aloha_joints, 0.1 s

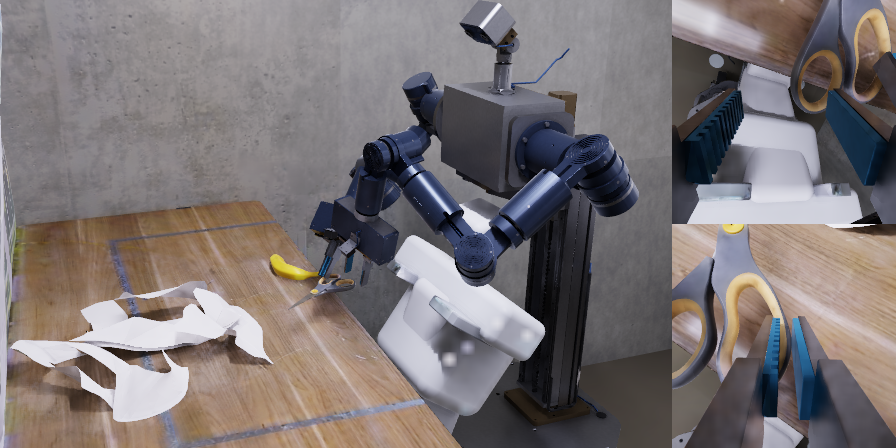R joints 151 -116 21 68 22 -82 -131, 480 69 84, 54 34 -77, 52 -85 0, 7. L joints -142 -89 141 -96 -54 107 -91, 437 157 110, 2 -29 -96, 36 -89 28, 47. Camera 1039 1677 825, -32 -88 -34, -94 34 0
[-2.484, -1.551, 2.454, -1.678, -0.934, 1.876, -1.593, 0.51, 2.644, -2.026, 0.358, 1.181, 0.382, -1.424, -2.290, 0.08]

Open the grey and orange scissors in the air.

[-2.479, -1.547, 2.462, -1.674, -0.928, 1.861, -1.590, 0.50, 2.644, -2.026, 0.358, 1.181, 0.382, -1.424, -2.290, 0.00]
